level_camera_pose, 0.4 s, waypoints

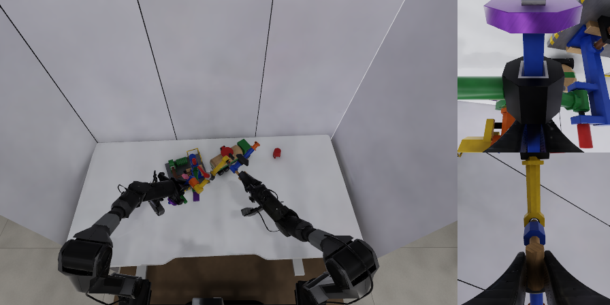R 47 801 441, -62 -1 78, -40 -86 -32, 13. L -174 896 451, 58 66 47, -62 -2 79, 10. Camera 1071, 0 83 56, 100 1 0
R512700360438499578460414468013 L457724363558566547438498579010

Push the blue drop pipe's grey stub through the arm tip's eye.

R512700361438498579461414467000 L457724363558567547438499579000
